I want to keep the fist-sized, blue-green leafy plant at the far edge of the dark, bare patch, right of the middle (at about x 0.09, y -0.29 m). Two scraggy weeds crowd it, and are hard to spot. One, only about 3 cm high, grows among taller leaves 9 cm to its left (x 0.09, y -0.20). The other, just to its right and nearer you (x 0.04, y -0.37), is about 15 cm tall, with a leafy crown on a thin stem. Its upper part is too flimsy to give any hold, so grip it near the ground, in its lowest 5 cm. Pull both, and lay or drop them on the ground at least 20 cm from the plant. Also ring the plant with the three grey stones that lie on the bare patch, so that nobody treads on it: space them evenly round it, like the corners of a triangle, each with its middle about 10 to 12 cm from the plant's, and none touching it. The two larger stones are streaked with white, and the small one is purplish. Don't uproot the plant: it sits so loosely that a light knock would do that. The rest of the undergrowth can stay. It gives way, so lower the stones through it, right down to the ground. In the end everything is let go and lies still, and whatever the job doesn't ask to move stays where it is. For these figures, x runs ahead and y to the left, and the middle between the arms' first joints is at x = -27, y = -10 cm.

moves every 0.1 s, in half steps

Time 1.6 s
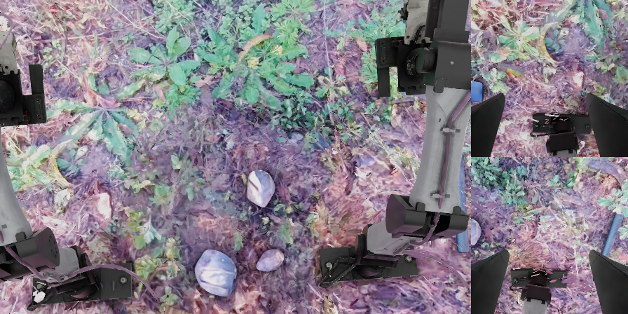C571 R579747372495589546599501510087 L402749356494590544599502511087

R496514500498494500500
R492526499498486500500
R480560498496468500500
R468580495498452500500
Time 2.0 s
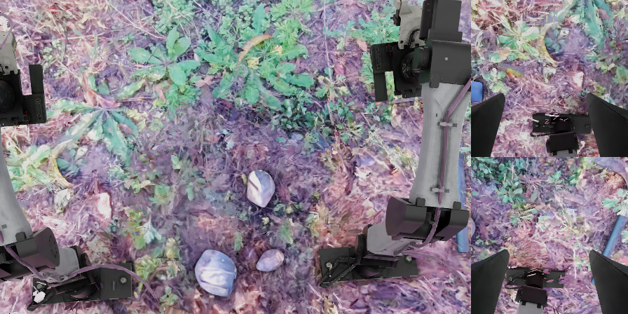C571 R579754372493591541599501514087 L402749356494590544599502511087

R453608490496430500500
R443626489494416497500
R441638490492412497500
R440640492494412497500
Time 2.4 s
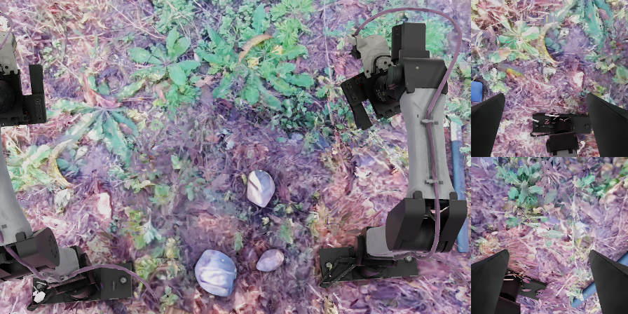C571 R571781371480594527585503552087 L402749356494590544599502511087

R445632503498428498500
R447630511500442498500
R450628519500464500500
R452630520498478502500
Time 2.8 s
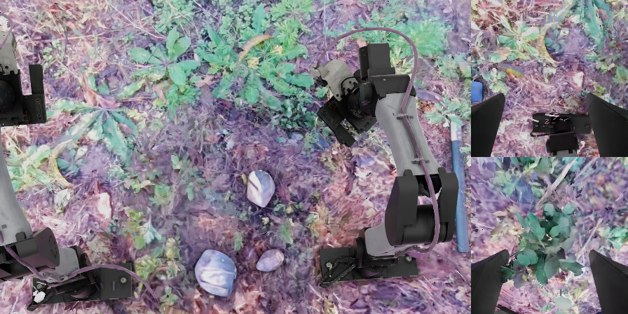C571 R564801373476594522568500573087 L402749356494590544599502511087

R458612516496490504500
R465598513496494504500
R471572509
R475552506
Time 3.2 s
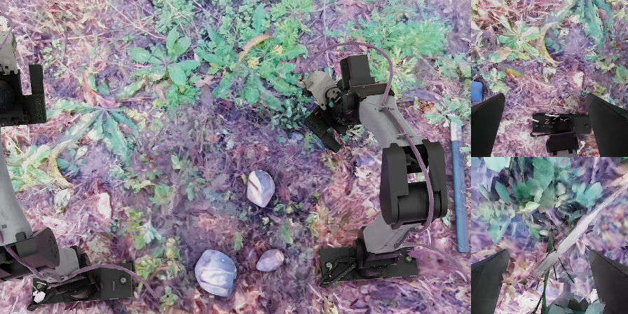C571 R560819376474595520564501577087 L402749356494590544599502511087

R482526502
R488512503
R490504503
R490504503
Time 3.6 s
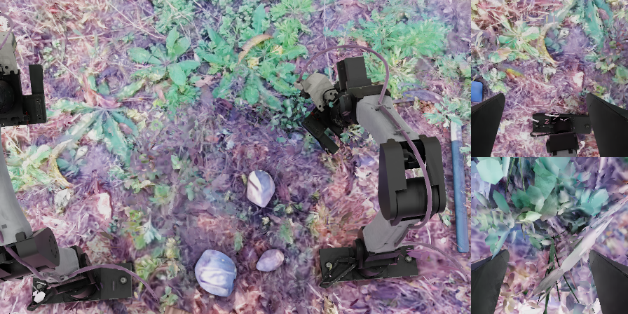C571 R559822376474595520564502576087 L402749356494590544599502511087

R490504501500502502460
R490502501500502502460
R492502499500500502460
R492502497498500504460
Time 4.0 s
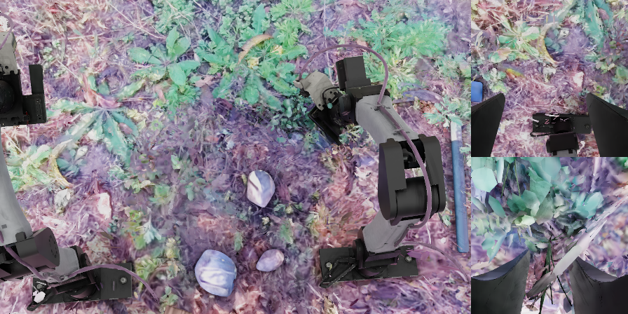C571 R559822378475594522565500576038 L402749356494590544599502511087

R491502493498498504460
R489502491495498506464
R491502491495498506464
R491502491495498506464
R488502495
R490502495
R490502495
R490502495
R490502495
R490502495
R490502495
R490502495
R490502495
R490502495
R490502495
R490502495
R490502495
R490488495
R490474495
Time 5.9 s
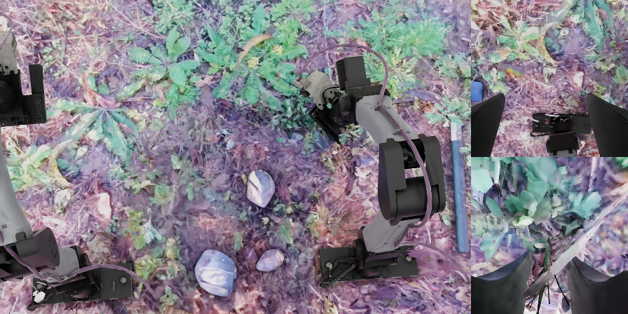C571 R559822378476595522566500575036 L402749356494590544599502511087

R497438494
R503406490
R550392501523512512490
R594374529550528519490
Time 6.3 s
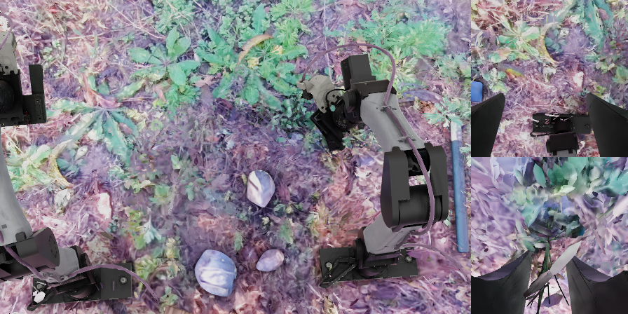C571 R559813371467593515567512573036 L402749356494590544599502511087

R637410517566546526490
R654464490565552530490
R655500476565552530490
R649504474569552531490
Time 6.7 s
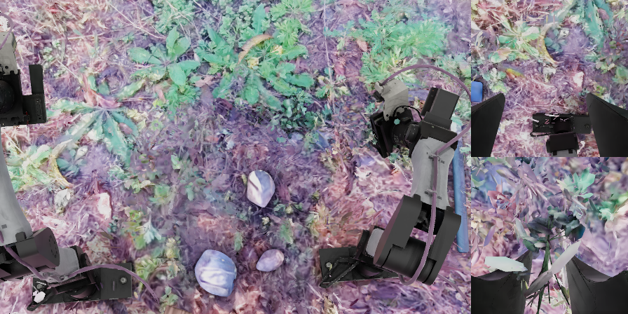C571 R581808369462577552585507551036 L402749356494590544599502511087

R616520483568542520490
R588536486563534514490
R545540488541518510490
R521538488521512510490
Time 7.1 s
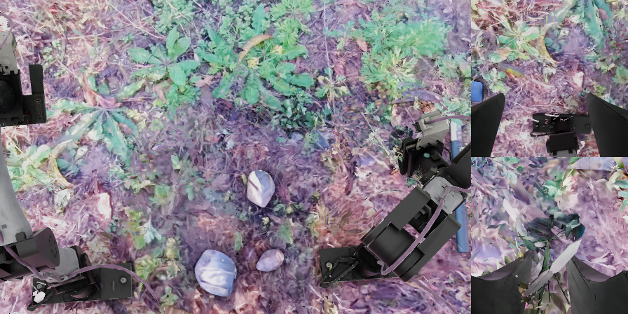C571 R597816367470549582594503533036 L402749356494590544599502511087

R515516495510508501490
R520502498506508497490
R530494501503510490539
R534494501501510488539
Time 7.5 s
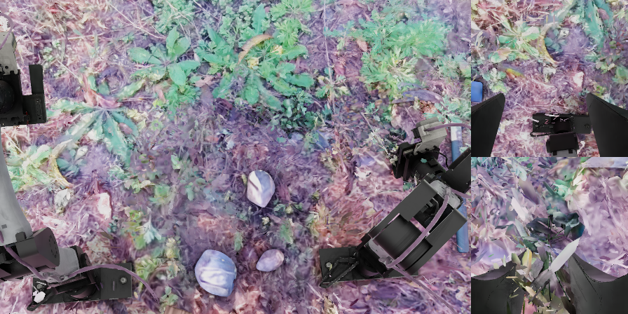C571 R594818366466543584594508534056 L402749356494590544599502511087

R534496501501512488532
R536496501501512488500
R530498501499510488500
R522500500499508490500
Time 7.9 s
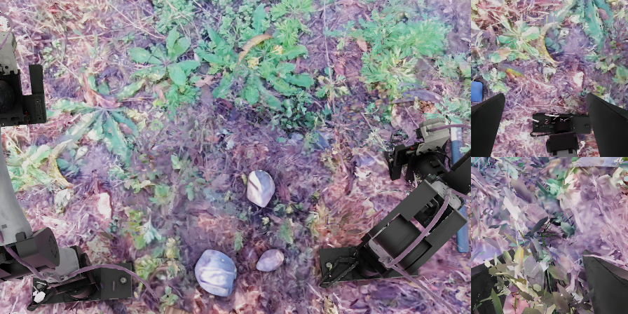C571 R597818366469543585595506532073 L402749356494590544599502511087

R518498502499506492500
R512496501501504494500
R508496501
R504496500
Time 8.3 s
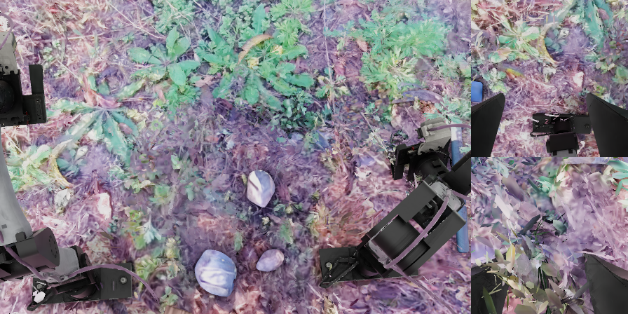C571 R599818366472544585596504529073 L402749356494590544599502511087

hold
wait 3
R500486498
R503472492
R507444487
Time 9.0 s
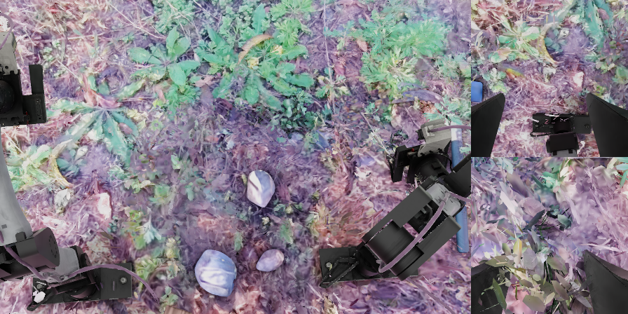C571 R598817364472546584596507528073 L402749356494590544599502511087

R517418488507496495500
R490400497503484488500
R459394504496472484500
R409422524484456476500
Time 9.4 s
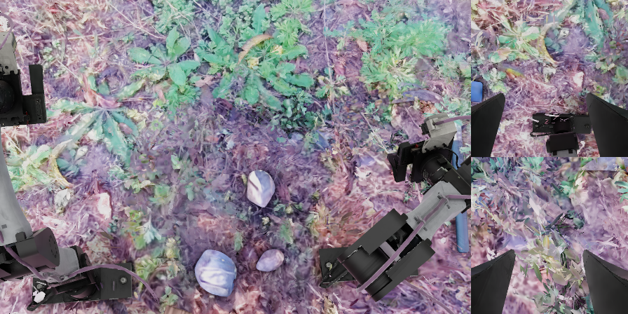C571 R592803361465551579593509535073 L402749356494590544599502511087

R378454541475448470500
R358484541463448468500
R358494537457456466500
R364496539457462462500
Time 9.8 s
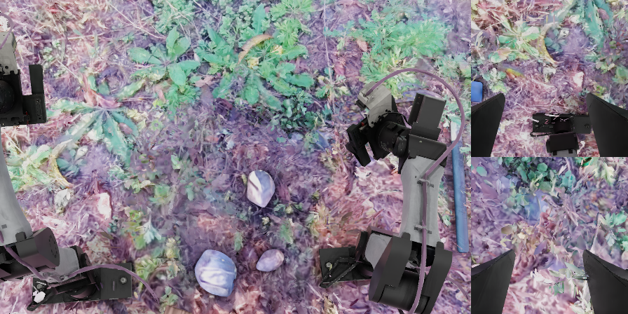C571 R568798367449566555575503566073 L402749356494590544599502511087

R366500542460464458500
R365500544464464452500
R361498547470462451500
R358494553479460450500
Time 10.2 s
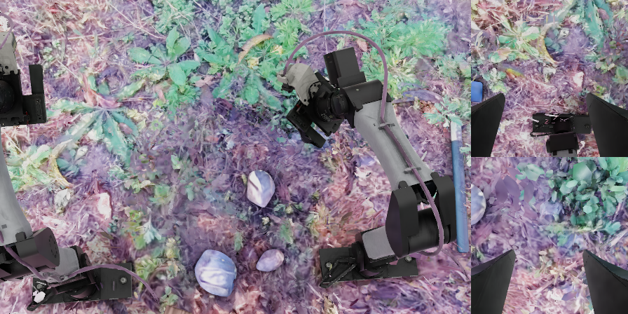C571 R539798372457588518550506586073 L402749356494590544599502511087

R354494555485456450500
R372526558490460455500
R392560560496464459500
R445600551499478472500
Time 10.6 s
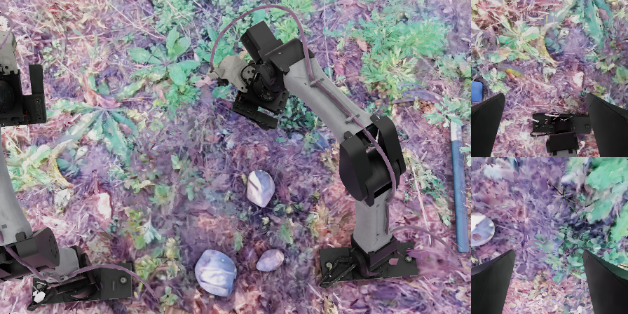C571 R518800380473596503532505595073 L402749356494590544599502511087

R482620542502488482500
R497608528503494490500
R503602506497496490500
R504588496493498489500
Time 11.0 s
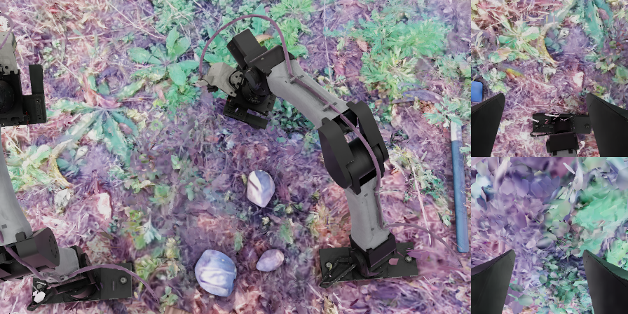C571 R513815386477597506527501596073 L402749356494590544599502511087

R503576492493498491500
R505554490495498491500
R505540490495498493500
R507532491495498493500
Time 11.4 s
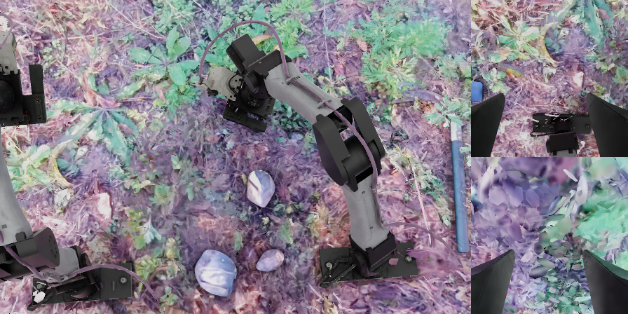C571 R514820386478597505527501596073 L402749356494590544599502511087

R505530490495498493500
R505530490495498493500
R505530490495498493500
R507526493495498493460
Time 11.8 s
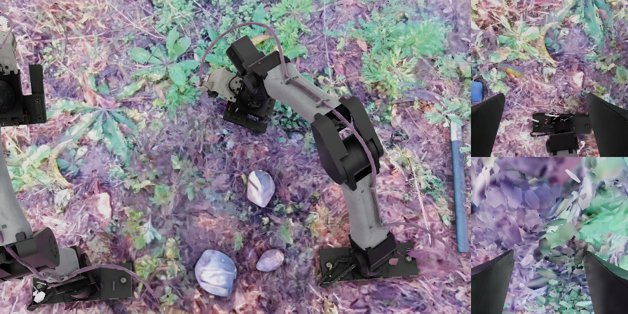C571 R514823386479598504527502596065 L402749356494590544599502511087

R505516494496500496460
R500506496498500498460
R497506488494500499460
R497504488494500499460
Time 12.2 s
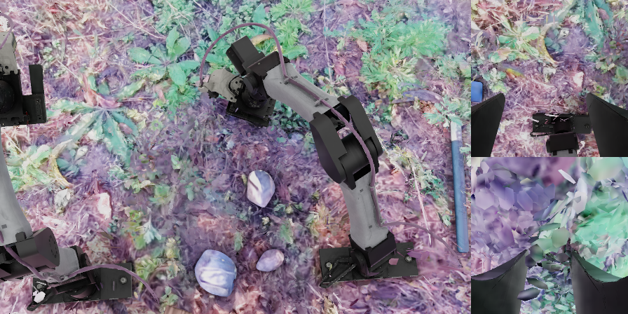C571 R515824387480598505527500596043 L402749356494590544599502511087

R497504490496500500460
R497504492
R497504492
R497504492
R497504492
R497504492
R497504494
R497504494
R497504494
R497504494
R497504494
R497504494
R497504494
R497504494
R497492494
R497480494
R493448493
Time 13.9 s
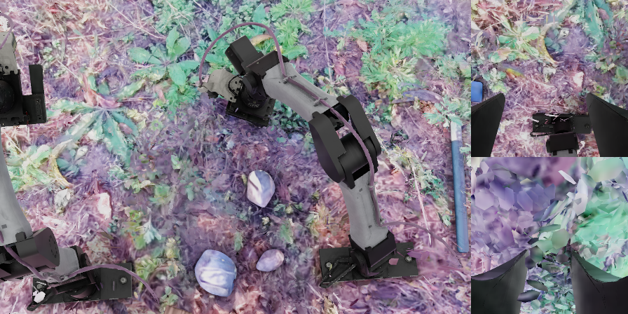C571 R515823387482598505526500596043 L402749356494590544599502511087

R488418495
R454402482501506508490
R407394501517510516490
R371414502526518521490
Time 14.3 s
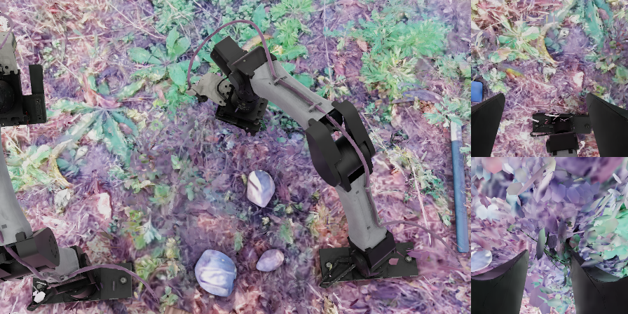C571 R510816378485599495528509596043 L402749356494590544599502511087

R359446487524524520490
R358478477520530518490
R359488479520536518490
R388506497521538514490
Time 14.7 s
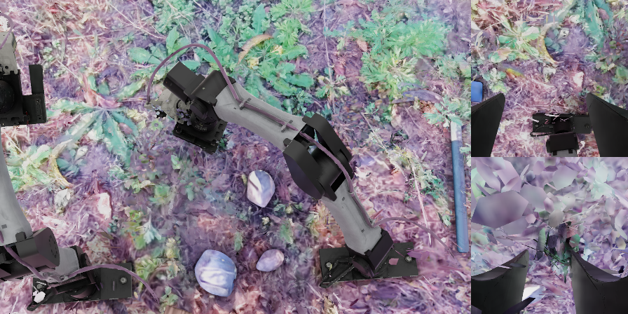C571 R484816366478598499536509593043 L402749356494590544599502511087

R416520516521538510490
R454518538520532506490
R479508550520526504490
R485488555522516506490
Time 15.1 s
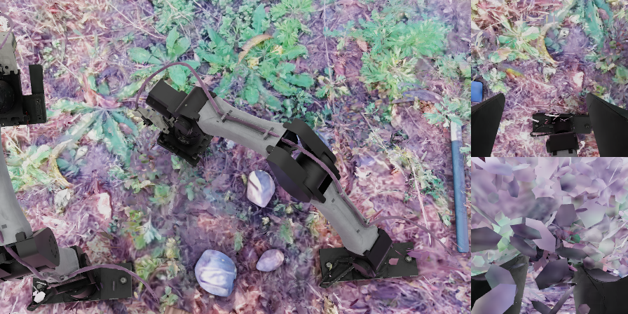C571 R478822362480598501547509588043 L402749356494590544599502511087

R487486553522510506490
R489486551520506506531
R489486551520504506531
R489486549520502506527
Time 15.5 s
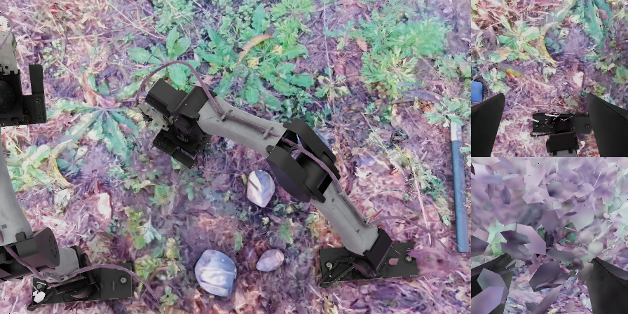C571 R477822364479598505551506586072 L402749356494590544599502511087

R492488541516500505500
R495488536514500503500
R499488530512500501500
R500488524510500501500
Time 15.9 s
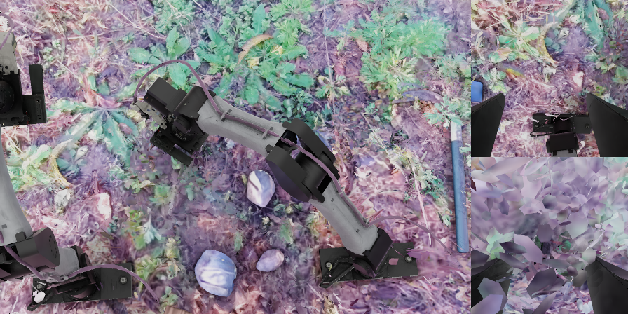C571 R476822366478597509551504586073 L402749356494590544599502511087

R500490516508500501500
R501490512
R499490508
R500490504
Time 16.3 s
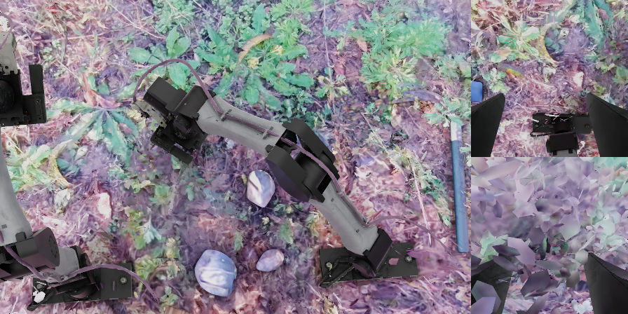C571 R476822368478597512550501586073 L402749356494590544599502511087

R498490502
R498490500
R496492500
R496492500
R496492500
R498492500
R498492500
R498492500
R498494500
R498494500
R500494500
R500494500
R500494498
R500494500
R500496500
R500496498
R500496498
R500496500
R500496498
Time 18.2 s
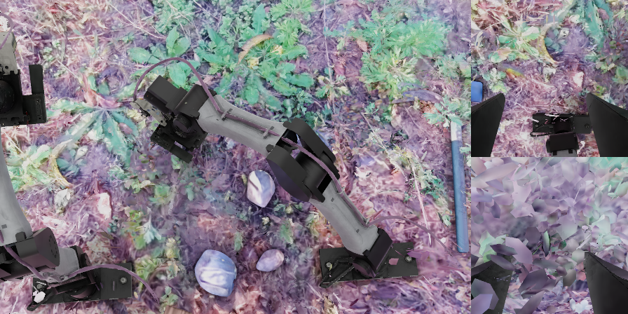C571 R476822368478597512550501586073 L402749356494590544599502511087

hold
hold
hold
R504492496498500500514
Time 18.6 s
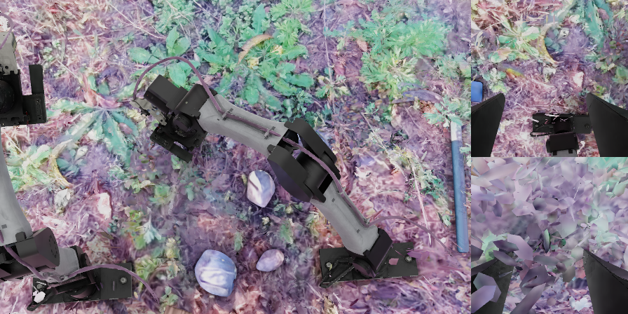C571 R476821369477597512550501586076 L402749356494590544599502511087

R509478495498500500514
R515450491498500500508
R519428488
R520396484
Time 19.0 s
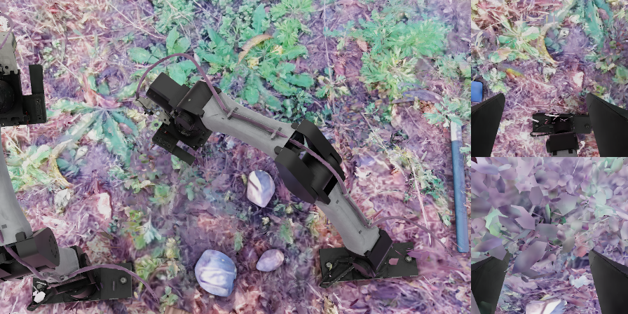C571 R479816367480597511551501586086 L402749356494590544599502511087

R518374480
R520394438498498504500
R518424395492498503500
R522470349484498497500
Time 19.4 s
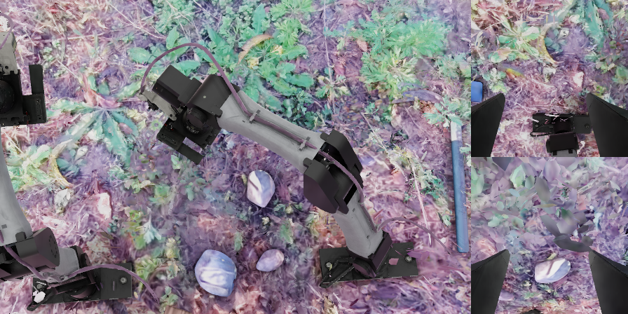C571 R484795358476596512550502587086 L402749356494590544599502511087

R525506318475496492500
R528524312473498487500
R531524318473502487500
R531516320475506490500
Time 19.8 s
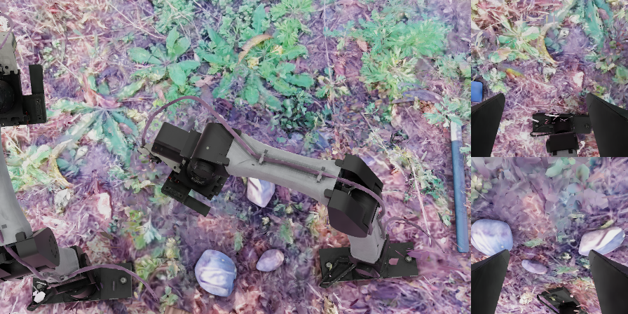C571 R488795328480598501546509589086 L402749356494590544599502511087

R531512320475508492500
R530526332475508490500
R527542346477508490500
R520574399483510488500
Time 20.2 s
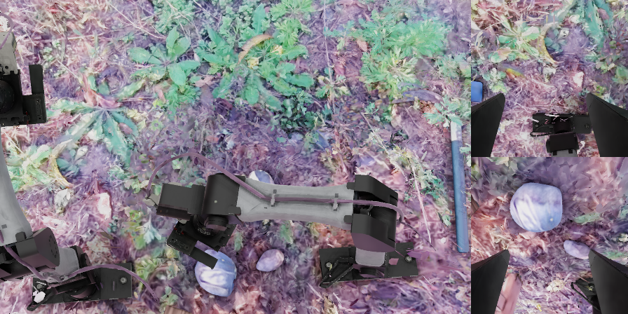C571 R491797303480598491544517588086 L402749356494590544599502511087

R517594443487510489500
R516586477493510487500
R519570488495506487500
R515548489495504487500
